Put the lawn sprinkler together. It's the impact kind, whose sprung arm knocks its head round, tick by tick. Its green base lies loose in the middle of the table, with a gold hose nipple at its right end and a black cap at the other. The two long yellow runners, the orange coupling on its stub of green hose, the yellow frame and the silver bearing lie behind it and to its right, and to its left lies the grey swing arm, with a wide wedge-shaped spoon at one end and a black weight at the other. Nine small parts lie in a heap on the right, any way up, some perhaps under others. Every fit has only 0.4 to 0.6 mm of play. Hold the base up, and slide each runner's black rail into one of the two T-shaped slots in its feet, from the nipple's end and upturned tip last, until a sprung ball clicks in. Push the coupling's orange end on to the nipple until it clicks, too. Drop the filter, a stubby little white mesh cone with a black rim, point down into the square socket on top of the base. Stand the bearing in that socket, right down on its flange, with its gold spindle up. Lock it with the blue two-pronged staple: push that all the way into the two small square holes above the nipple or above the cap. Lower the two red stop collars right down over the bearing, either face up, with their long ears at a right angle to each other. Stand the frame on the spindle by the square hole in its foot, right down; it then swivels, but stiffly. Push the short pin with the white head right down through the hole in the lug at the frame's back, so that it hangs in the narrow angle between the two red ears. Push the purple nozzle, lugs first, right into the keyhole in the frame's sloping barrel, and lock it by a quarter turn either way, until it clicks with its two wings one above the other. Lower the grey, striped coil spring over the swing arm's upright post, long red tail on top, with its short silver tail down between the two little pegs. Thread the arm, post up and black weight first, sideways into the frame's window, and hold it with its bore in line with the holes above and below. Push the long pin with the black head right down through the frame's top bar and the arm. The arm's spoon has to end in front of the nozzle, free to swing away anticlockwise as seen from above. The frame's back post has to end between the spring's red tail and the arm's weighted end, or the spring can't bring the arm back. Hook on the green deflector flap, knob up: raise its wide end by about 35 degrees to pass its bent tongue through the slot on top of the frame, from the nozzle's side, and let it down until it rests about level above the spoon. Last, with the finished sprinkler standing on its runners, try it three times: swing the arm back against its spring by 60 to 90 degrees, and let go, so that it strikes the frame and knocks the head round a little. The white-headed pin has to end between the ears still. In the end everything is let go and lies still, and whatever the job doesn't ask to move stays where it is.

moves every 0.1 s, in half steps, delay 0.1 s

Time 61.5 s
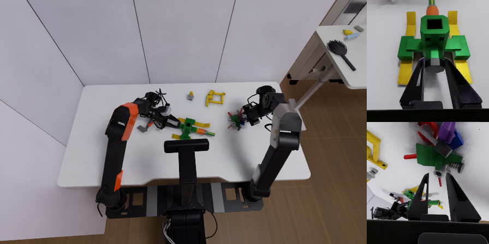C561 R581716375463591520538535414025 L502719368589539476474501404029

R503500505 L498506496498500501494
R502500504 L499504498498500501494
L499504498498500501504
L500504500
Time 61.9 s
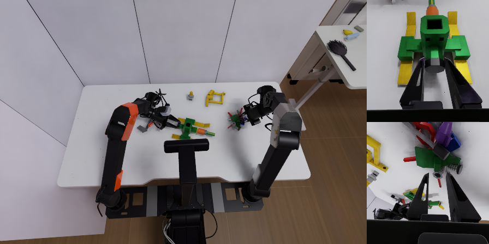C561 R582717375463591520537534413025 L502719368589538476474501404029

hold
hold
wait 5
R495516503
R487532505496502497500
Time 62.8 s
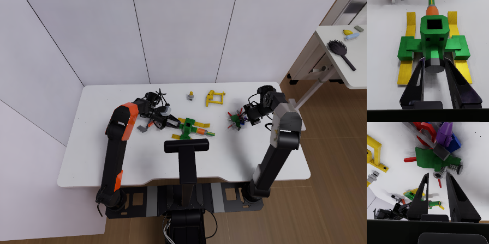C561 R582717376463591520537534413025 L502719368589538476474501404029

R483544502495500498500
R478544500495498498500
R484534499
R485524497
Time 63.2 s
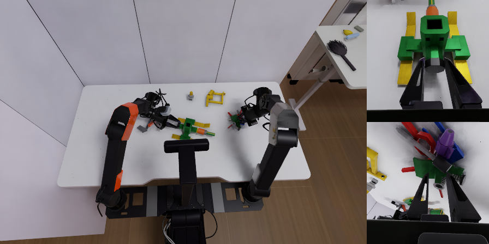C561 R580723377466592520535532412025 L502719368589538476474501404029

R489514497
R493508495
R494504496
R495502496
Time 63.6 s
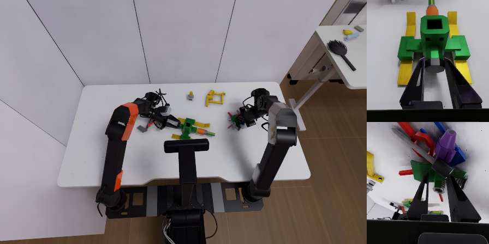C561 R580725378466592519535532412025 L502719368589538476474501404029

R495502496500498500476
R495502496500498500476
R495502496500498500488
R496502497498498501492
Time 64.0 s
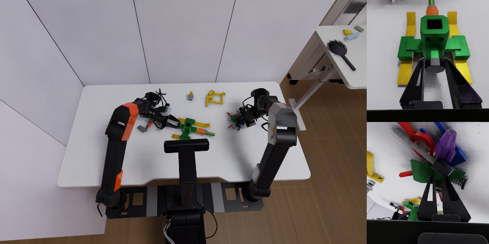C561 R579725377466592520535532412009 L502719368589538476474501404029

R496502497498498501492
R498502501500500500492
R498494501
R498486501
R501470502
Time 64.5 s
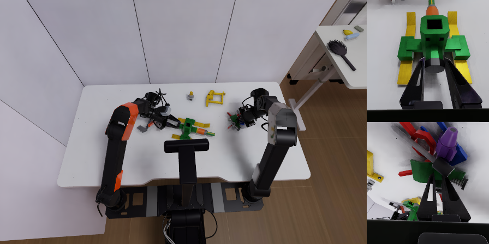C561 R579725377465592519536532412009 L502719368589538476474501404029

R505456506
R505454509
R504456507
R504468507505500502492
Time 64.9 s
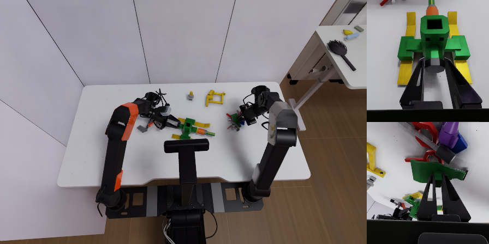C561 R579720377465592517536530412009 L502719368589538476474501404029

R504480507507500501492
R505490504
R504490503
R503492501
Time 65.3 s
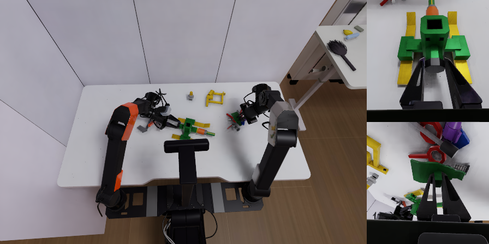C561 R579717377465592518536531412009 L502719368589538476474501404029

R503492501
R503494501
R503496501
hold
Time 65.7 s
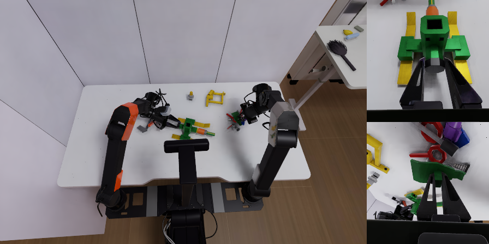C561 R579717377465592519536531412009 L502719368589538476474501404029

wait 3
R512480496498500496491
R520460492496498493491
R532434484496498488491
R539422475495496487491
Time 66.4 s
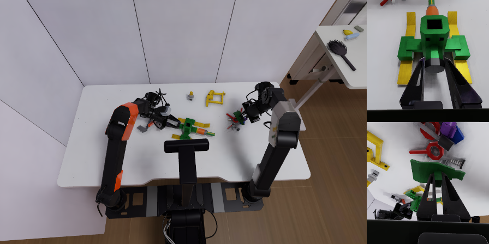C561 R581711375467593516538529412009 L502719368589538476474501404029

R548466471494494485491
R555518467494494483491
R556562451486494482491
R553578441483492484491
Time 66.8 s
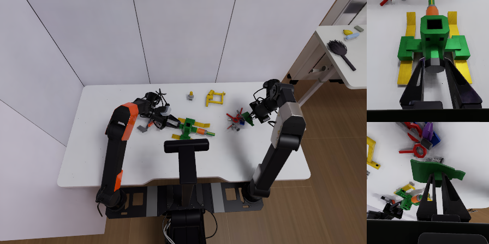C561 R590708369477597511546521414009 L502719368589538476474501404029

R545574439484492486491
R539568440485494488491
R522554460490496494491
R510542479494500496491
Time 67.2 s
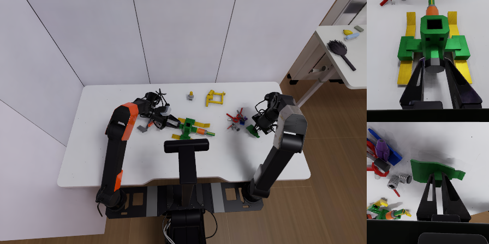C561 R598721359485599501553509415009 L502719368589538476474501404029

R504530494
R502524495
R500514496
R501508497
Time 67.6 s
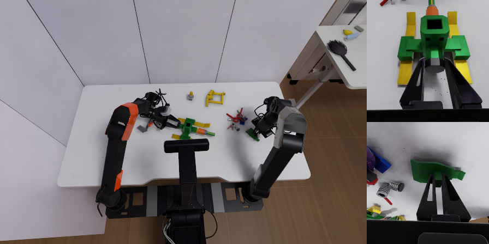C561 R599726357486599500553508415009 L502719368589538476474501404029

R502504499
R500504500
R500504500
R502504499
R500504500
hold
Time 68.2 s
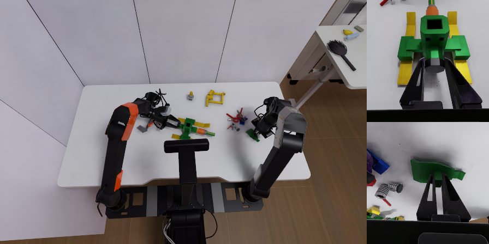C561 R599726357486599500553507415009 L502719368589538476474501404029

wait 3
R499500498500500500514
R499500498500500500512
R500500500500500500509
hold
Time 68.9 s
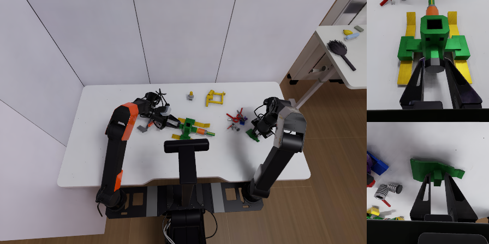C561 R599727357486599499553507415020 L502719368589538476474501404029

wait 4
R503482501
R504466500
R498458505505514502500
R492460511508528503500
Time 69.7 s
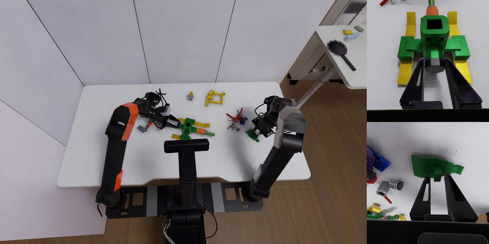C561 R599724357486599499551506414020 L502719368589538476474501404029

R486468512509542504505
R480476513510550506505
R476478510511550508506
R472478507509548509500
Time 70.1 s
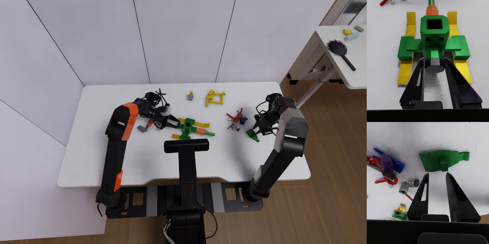C561 R597719359485599508521511403025 L502719368589538476474501404029

R472478507510550511505
R472478507509550513500
R473484505508548516500
R474490507508546516500
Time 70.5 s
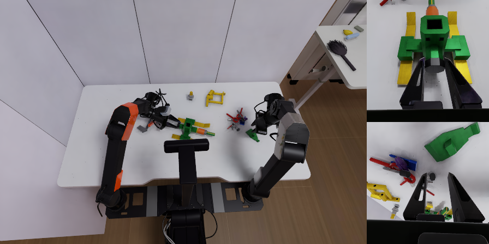C561 R593716361483597519482516403030 L502719368589538476474501404029

R473502505507548519500
R471510504506548520500
R470514498505546522500
R470514498506544524500
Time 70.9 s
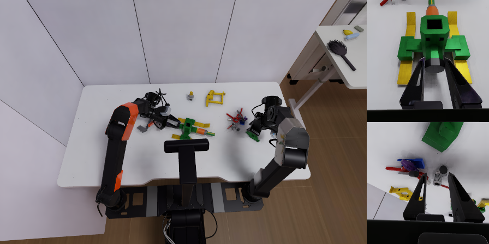C561 R589717364480593530445515418030 L502719368589538476474501404029

R470512495504544525500
R470512493503544528500
R474508493503536523500
R478506491501526520500
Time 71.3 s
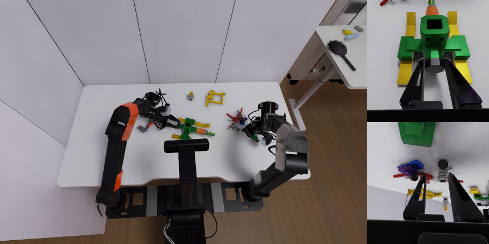C561 R584719364476589539419504441030 L502719368589538476474501404029

R486502494501512511500
R493500495
R495498498
R495498498
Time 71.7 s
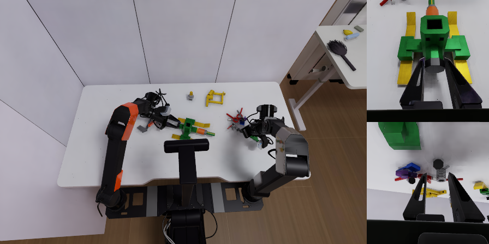C561 R582720363475587541414499449030 L502719368589538476474501404029

R497498499
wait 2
R496514505
R491530509498502501500
R489542510
R489546510496502500500
R493536508
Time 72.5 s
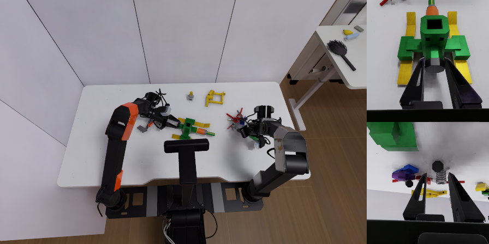C561 R581724365474586543414499450030 L502719368589538476474501404029

R495526503
R498516501
R500510500
R502506499
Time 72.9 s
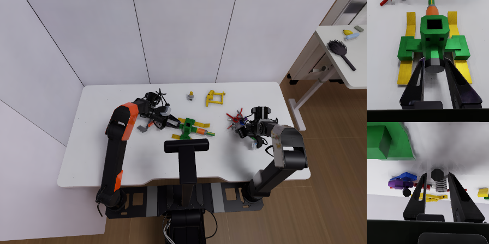C561 R580727366474587543414499450030 L502719368589538476474501404029

R502506499
R502504499498500501469
R502504499498500501469
R502504499500500500483
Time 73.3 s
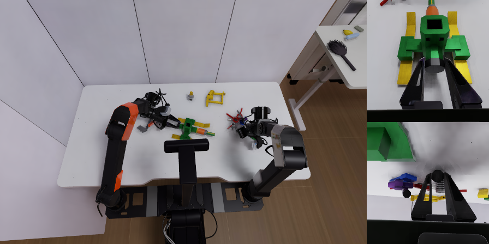C561 R580727366474587542414499450017 L502719368589538476474501404029

R500504500500500500484
R500504500498500501484
R500502500498500501484
R501482502
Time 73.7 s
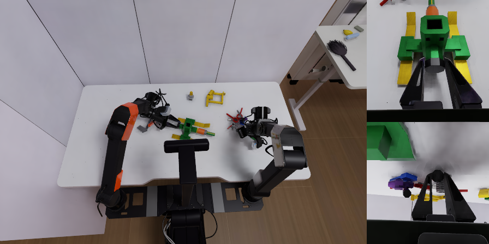C561 R580727367474586543414499450017 L502719368589538476474501404029

R503462501
R502448504
R501438511509500500490
R500456509509500500490
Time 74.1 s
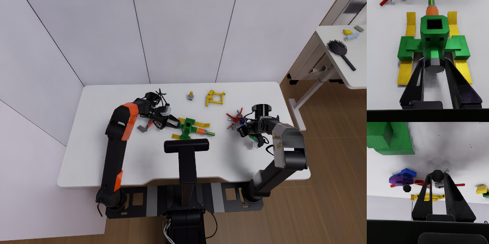C561 R580723366474588539413497450017 L502719368589538476474501404029

R501474506507500501490
R501486502
R502488504
R501488506
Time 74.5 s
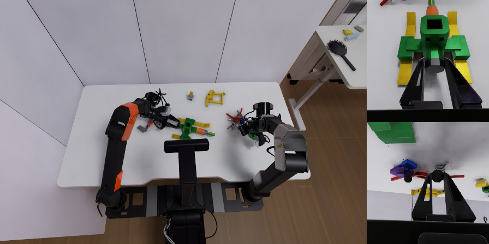C561 R580720366474588540413497450017 L502719368589538476474501404029

R501488506
R500492504
R501494502
hold
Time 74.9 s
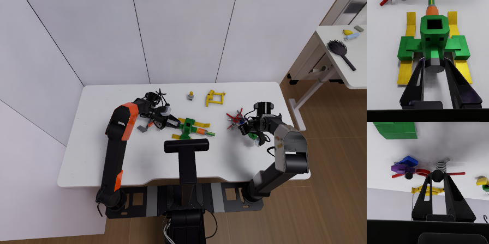C561 R580719366474587542413498450017 L502719368589538476474501404029

hold
hold
hold
R504494507503488492490
R506486515503476485490
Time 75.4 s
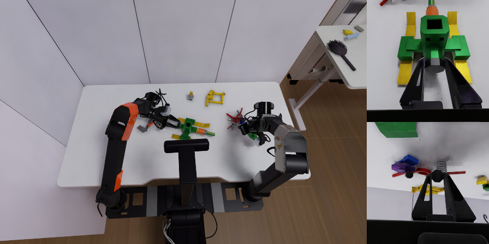C561 R580719367474587542414499448017 L502719368589538476474500404029

R510474524504462478490
R512468528506454472490
R499472530507452474490
R485478528507450474490
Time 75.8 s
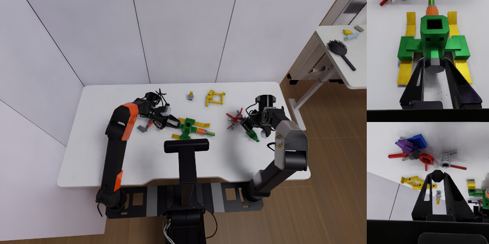C561 R581712370475588540434515426017 L502719368589538476474500404029

R467488524506448472490
R452492520506448472490
R443494516505446475490
R440494515505444475490
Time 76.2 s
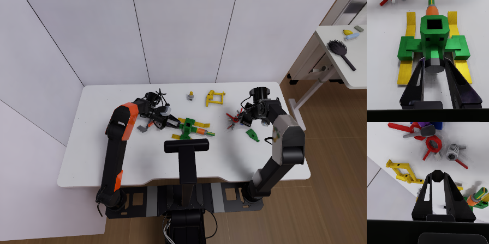C561 R576708374479590537468530410017 L502719368589538476474500404029

R441494512507446474490
R438496511507446474490
R438494507507444474490
R437494505507444474490
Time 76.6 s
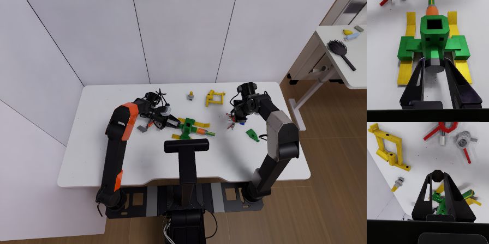C561 R566706377482592535510538408017 L502719368589538476474500404029

R436494502505446475490
R435494500508446476490
R434494498508444476490
R434494493507444474490
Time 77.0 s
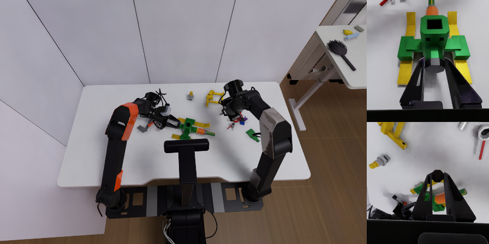C561 R556703377485592535549538422017 L502719368589538476474500404029

R434494493508446476490
R432494490508446476490
R433494487510444475490
R431494484510444475490
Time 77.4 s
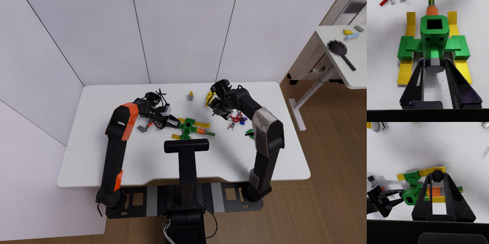C561 R545700376487592536580531449017 L502719368589538476474500404029

R431496479510446475490
R428496478510446475490
R413504475509444473490
R400512471509446473490
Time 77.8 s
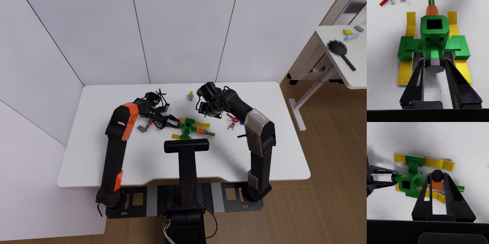C561 R533698373489591539597518485017 L502719368589538476474500404029

R391524463508446476490
R392532456508448476490
R425538467504466482490
R455542478502480490490
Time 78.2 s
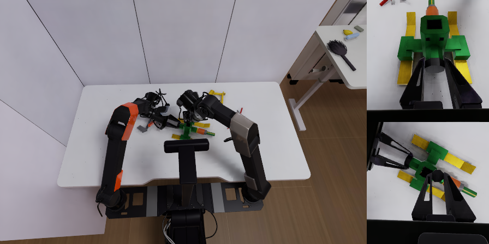C561 R515700367489590541598503519017 L502719368589538476474500404029

R484530490502492495490
R497516495
R498506496
R498504496
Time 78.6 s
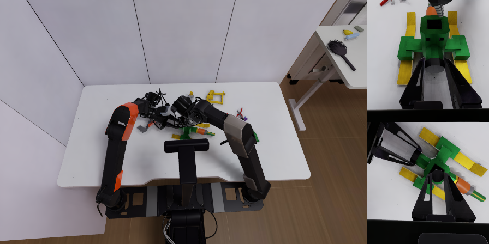C561 R512704365490591541597500525017 L502719368589538476474500404029

R498504496
R498502496
hold
hold
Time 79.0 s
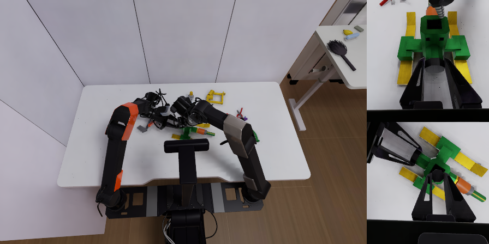C561 R512705365490590541597499525017 L502719368589538476474500404029

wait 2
R500502500503500501490
R500500500508500503490
R502500499513500503490
R504496498516500505490
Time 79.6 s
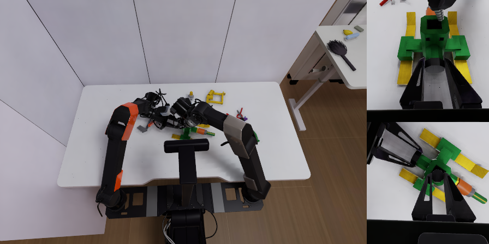C561 R511705366490589545597499525017 L502719368589538476474500404029

R504494498519500506490
R504492495519500506490
R504492495519498506490
R503494496518498504490
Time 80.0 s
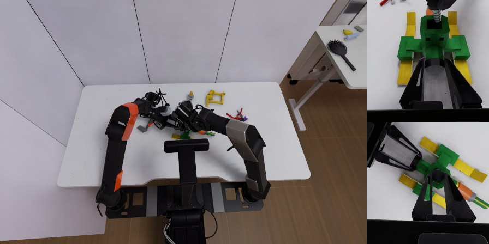C561 R512705366487582555597499525017 L502719368589538476474500404029

R505494497516500505490
R504494498517500507490
R504498498516500505490
R503502496513498504490
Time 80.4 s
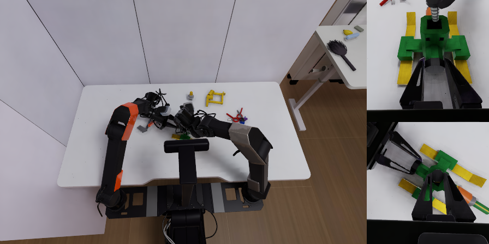C561 R512705366484575565597499524017 L502719368589538476474500404029

R503508496507498501490
R504512498
R502510499
R500506500
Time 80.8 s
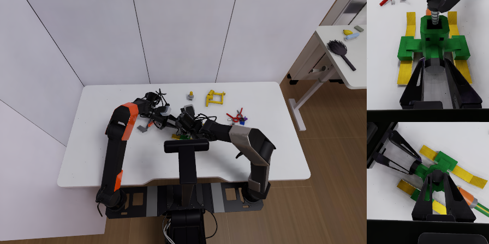C561 R512706366483572568597499525017 L502719368589538476474500404029

hold
hold
hold
hold
R502500499504500500490
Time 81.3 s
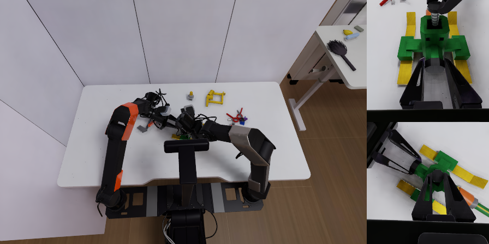C561 R512707366483572568597499525017 L502719368589538476474500404029

R502506499
R501512497
R500512500
R500512500
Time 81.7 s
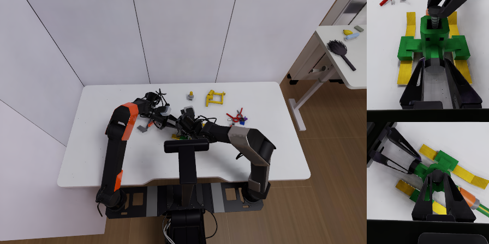C561 R512708366483570569597499525017 L502719368589538476474500404029

R500512500
R500508500
hold
hold
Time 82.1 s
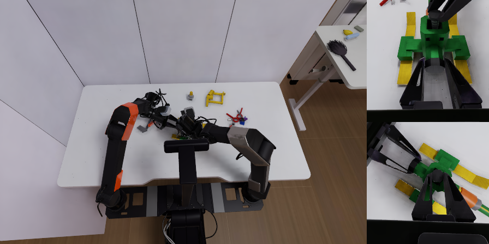C561 R512709366483570569597499525017 L502719368589538476474500404029

hold
R501500502500500500514
R501500502500500500512
R501500502500500500510
hold
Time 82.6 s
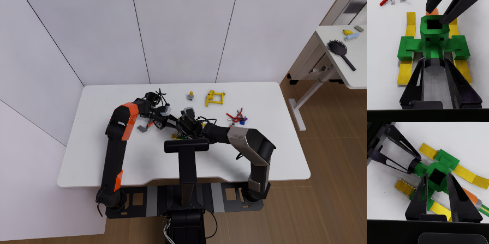C561 R512709366483570569597499525027 L502719368589538476474500404029

hold
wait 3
R503488487
R504474478
R504468482
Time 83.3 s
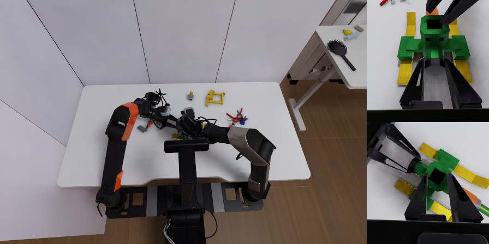C561 R513709364484571568597497525028 L502719368589538476474500404029

R498460492500496504500
R491486540499492507500
R483510585497486508500
R497526621499488507500
